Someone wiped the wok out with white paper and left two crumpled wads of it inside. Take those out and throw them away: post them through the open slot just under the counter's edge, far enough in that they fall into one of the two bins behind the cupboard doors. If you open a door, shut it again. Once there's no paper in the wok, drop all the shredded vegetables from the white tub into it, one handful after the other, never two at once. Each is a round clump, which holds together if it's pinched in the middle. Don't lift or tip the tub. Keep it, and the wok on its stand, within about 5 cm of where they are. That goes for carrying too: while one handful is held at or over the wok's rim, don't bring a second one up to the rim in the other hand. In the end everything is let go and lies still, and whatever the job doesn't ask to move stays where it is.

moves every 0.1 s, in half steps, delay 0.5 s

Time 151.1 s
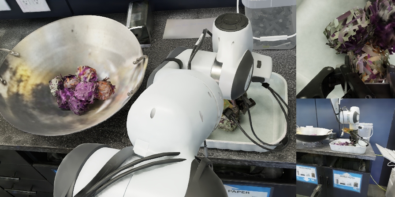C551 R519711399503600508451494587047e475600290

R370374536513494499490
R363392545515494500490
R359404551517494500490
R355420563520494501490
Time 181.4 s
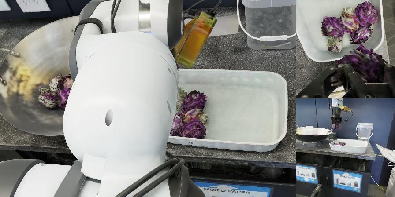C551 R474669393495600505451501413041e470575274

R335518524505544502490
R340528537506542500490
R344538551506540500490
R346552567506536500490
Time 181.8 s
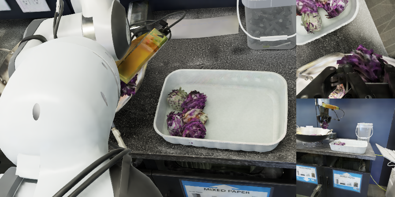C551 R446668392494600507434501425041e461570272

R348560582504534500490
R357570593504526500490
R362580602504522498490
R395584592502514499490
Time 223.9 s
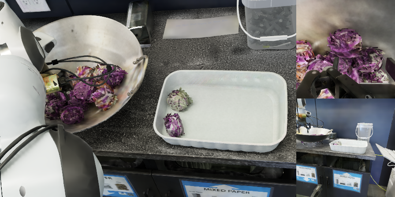C551 R392685401498600504402499482078e439588291

R503498492
R503500492
R501500493
R501500493
R502500495
hold
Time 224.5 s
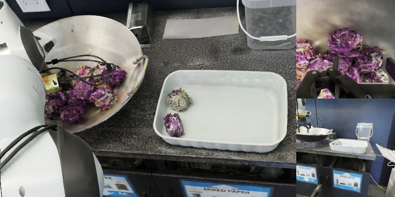C551 R392685401498600505402499481078e439588291

hold
hold
hold
hold
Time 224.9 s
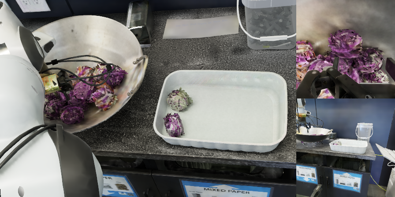C551 R393685400499600504402500481078e439588290

hold
hold
hold
hold
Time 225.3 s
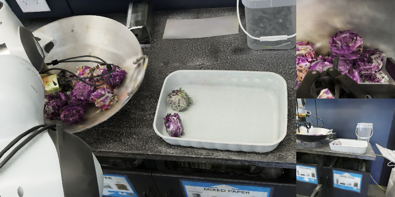C551 R393685400499600504402500481078e440587290

hold
R510476503
R519448503
R561424506500492500500
R598406507500482500500
R635414508501470502500
R654430506502460504500
R664456504500450506500
R662474501500444506500
R659490502501440508500
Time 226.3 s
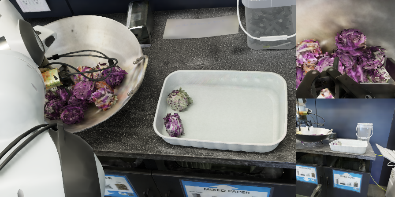C551 R398678401500600505402501480078e442585288

R656498506503436507500
R655508508503436507500
R652514513505438507500
R648530518504442509500
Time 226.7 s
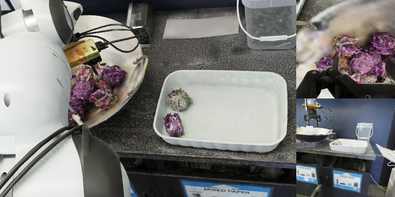C551 R423667404499600507408501462078e451580284

R644544525505446511500
R631568535505454511500
R619586542505462511500
R578592542504476509500
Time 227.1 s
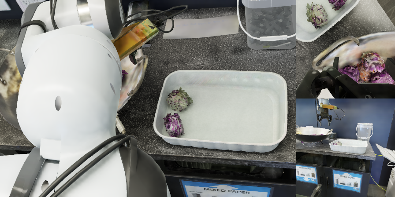C551 R450666404496600507423501436078e462579281

R545592542503486507500
R518564540504492505500
R506536541505494502500
R503514540506496500500
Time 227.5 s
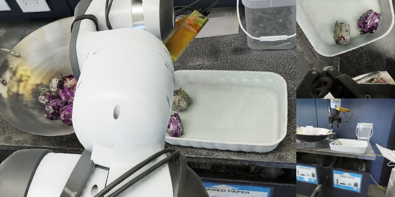C551 R474672403494600506442501419078e472583281

R502504538508496499500
R503504533506496500500
R504506531506496500500
R504508526
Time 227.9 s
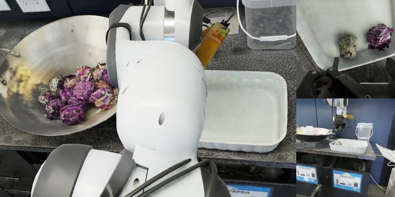C551 R482684404489599504447497415078e477591284

R506508521
R506506515
R506502509
R503498503
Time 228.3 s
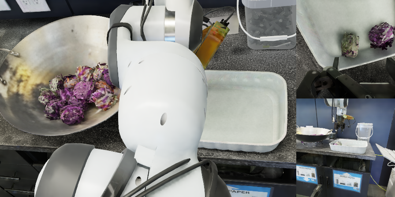C551 R482684405489599505448498415078e477593285

R502496499
R500496496
R500498496
R500498494
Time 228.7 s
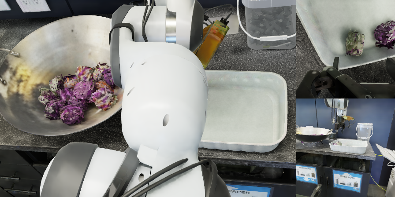C551 R482685408488599507449500414078e477595287

R500498494
R500498494
R500498494
R500498494
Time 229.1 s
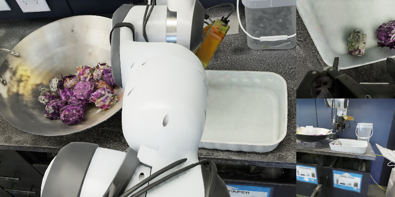C551 R482685409489599507449500414078e477595287

R500498494
R500498494
R500498494
R500498494
R498498496
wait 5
R494534502
R488568503
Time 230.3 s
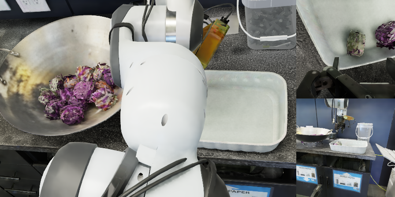C551 R482685409489599507449500414078e476595287

R483606507
R479634513
R481634516
R482624520
R488602522
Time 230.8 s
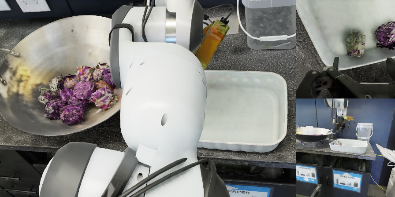C551 R482686408489599507449501414078e477595287

R490582523
R495552524
R497528525
R500514526
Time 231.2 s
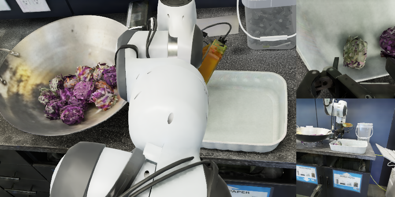C551 R480703407489599506450500413078e477600289

R502508525
R501510523
R501510519
R503506514499502498460
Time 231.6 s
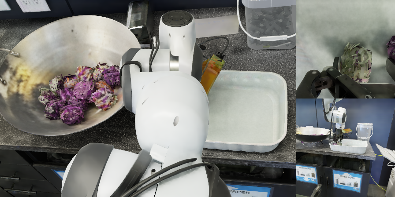C551 R478714407488599506450499413078e477606292

R506500510500502500460
R507494506500502500460
R506492500498500501460
R502492495498500501460
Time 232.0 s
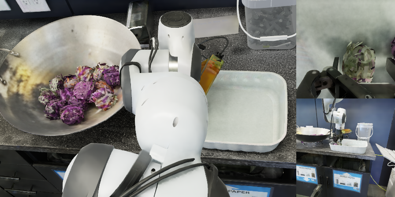C551 R478715409489599507450500414078e477607292

R498494494498500501460
R496498495500500500460
R494498496500500500460
R494498496500500500460
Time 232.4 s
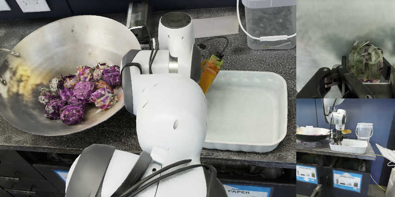C551 R478716411489599508449501414051e476610294

R496498495
R498498496
R498498496
R498498496
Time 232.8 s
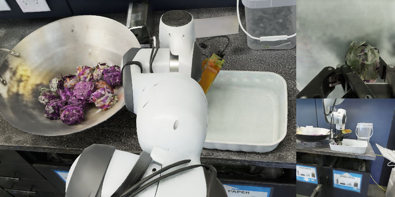C551 R479716411489599507449500414045e476610294

R498498496
R498498496
R498498496
R500496496
R501496497
R502496499
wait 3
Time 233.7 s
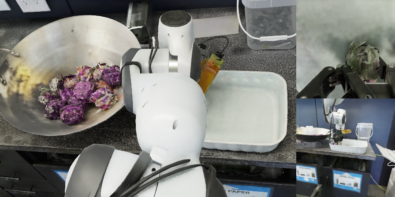C551 R478716410489599507449500414045e476610294

hold
hold
hold
hold
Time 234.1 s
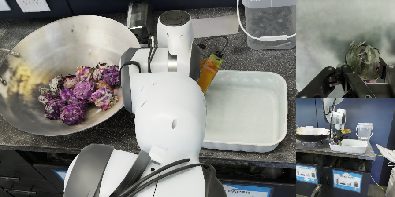C551 R478716410489599507449500414045e476609294

hold
R500480500
R503460497
R500418485
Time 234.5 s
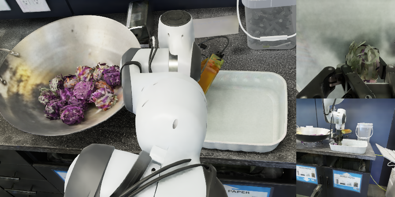C551 R479715410489599507448500414045e476609293

R498384473498504501490
R485356448496510500490
R471342423494516500490
R448346400491522499490
R432356381488526498490
R413376371488530498490
R398392367488532498490
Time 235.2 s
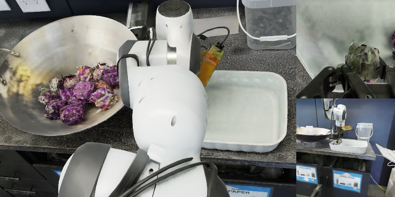C551 R479705411490599510448503415044e477602290

R381414373488534498490
R369428385490536496490
R354452413492538497490
R341468439494536496490
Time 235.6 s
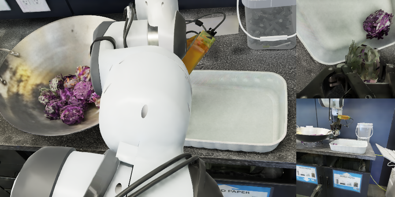C551 R472682402491599510439503421044e473584280

R335492481497536497490
R332510517499534498490
R347532560499530498490
R363550593499528498490
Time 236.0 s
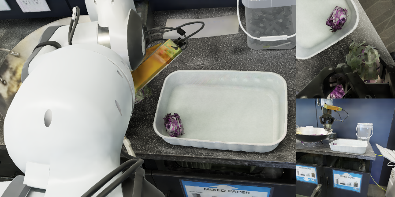C551 R454669386494600506426500432044e464568268

R383570626499522503490
R397586644497518503490
R428592631495512504490
R450590611493508503490
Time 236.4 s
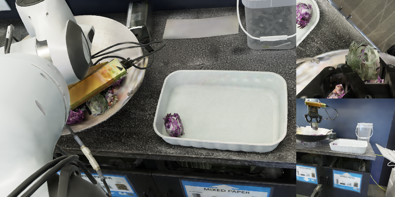C551 R429668379499600505415501447044e454564266

R474562580494506500490
R489534557496504500490
R496510538496504500535
R498496527497502497535
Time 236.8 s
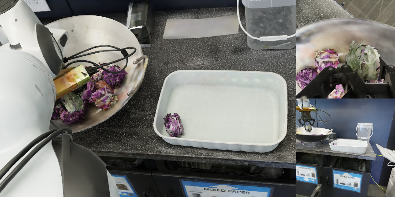C551 R410676391500600507410503456044e450573278

R498494520497502497535
R495498515497500497527
R494502517497500499517
R498498520500502500508
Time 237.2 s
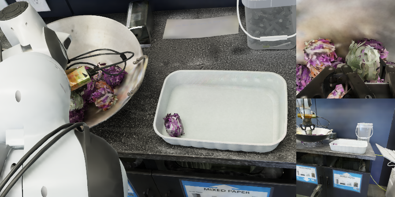C551 R406686400498600506409501458044e448585288

R505492522
R507490517
R506490509
R503492501
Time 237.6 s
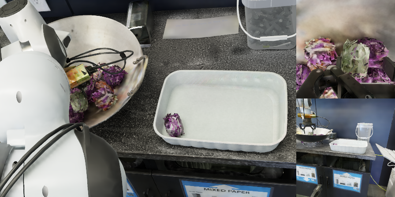C551 R406686400499600504409501458074e447587290

R499496498
R500498496
R500500494
R500500494
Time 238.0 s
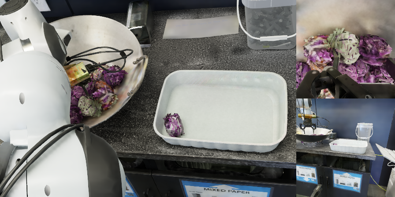C551 R406686403499600504409501459078e446589291

R500500494
R500500494
R500500494
R500500494
R500498496
R498498496
R499496498
R501496497
R501496497
R502496499
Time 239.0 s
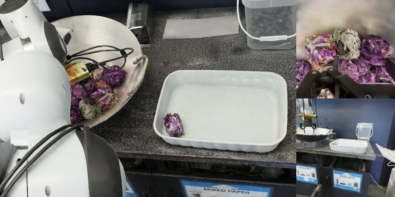C551 R406686403499600504409501459078e446589291

hold
hold
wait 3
R508474493
R516448487
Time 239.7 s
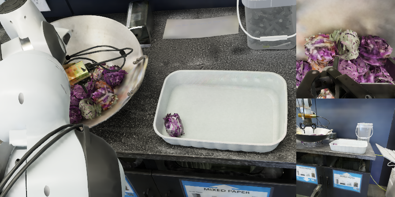C551 R406686403499600504409501459078e446588291

R547420461499486503500
R578404436496474506500
R615412421491456510500
R641426412489444511500
R658452421488432513500
R661472434487426516500
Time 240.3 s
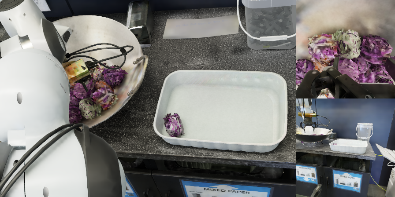C551 R407682403499600505409502458078e448586289

R658492457489422520500
R652506481488420522500
R646522508490424523500
R639534534491428525500
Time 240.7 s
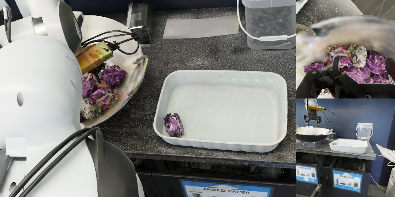C551 R425669394496600501420497440078e456576280

R625562557493440525500
R617588571493450520500
R578600565496468517500
R544602555498482512500
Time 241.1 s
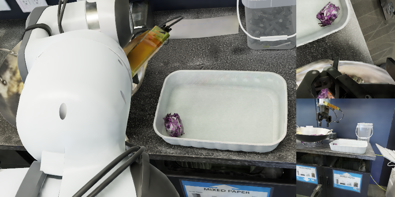C551 R453668385493599491448489415078e466574275

R515572541499490507500
R501538534502494504500
R498512531
R501500528
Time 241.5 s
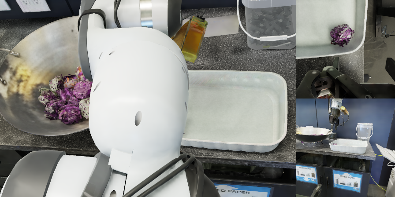C551 R474674387488598484476481405078e475584280

R504500524
R505504522
R506506519
R506506515
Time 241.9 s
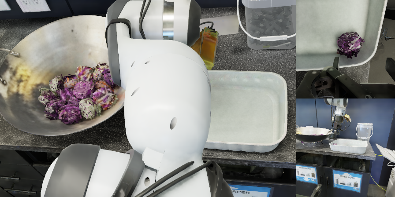C551 R477685390485597481481479404078e478594286

R505504511
R505500507
R503496503
R502496499
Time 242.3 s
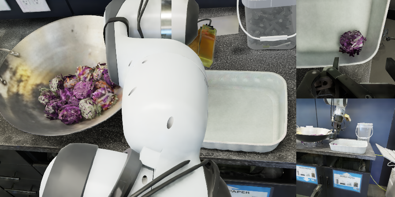C551 R477685392486597482482480404078e477595287

R499496498
hold
R498498496
hold
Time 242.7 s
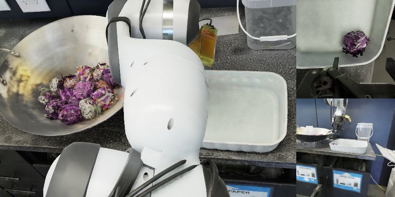C551 R477686393485597483483480404078e477597288

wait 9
R492532490498498496500
R485564485499498492500
R479602480499498487500
R480628482502500484500
R483628485504502488500
R485618489505504491500
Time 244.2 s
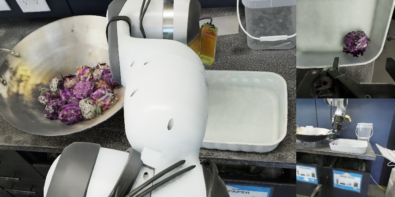C551 R478686393485597483483480404078e477597288

R488598496505504496500
R492582501506504500500
R493554509506504500500
R493534516506504500500
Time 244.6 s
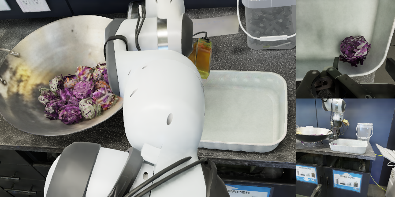C551 R475698389491598480484479404078e477598288

R494520517506506500500
R495514519506506500500
R495514519506504500500
R494514517506504500500
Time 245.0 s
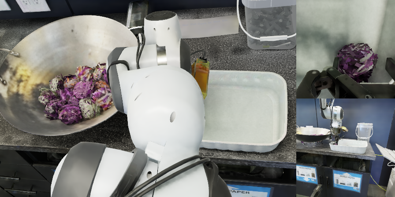C551 R474712386494598479485479404078e477600289

R493514516504504500460
R496512510503502501460
R496508506502502499460
R500502504502500499460
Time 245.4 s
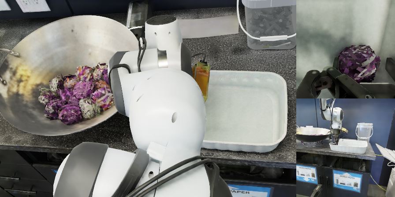C551 R474714386494598480484479404078e478600289

R502498504500500500460
R500498500500500500460
R502498499500500500460
R502498499500500500460
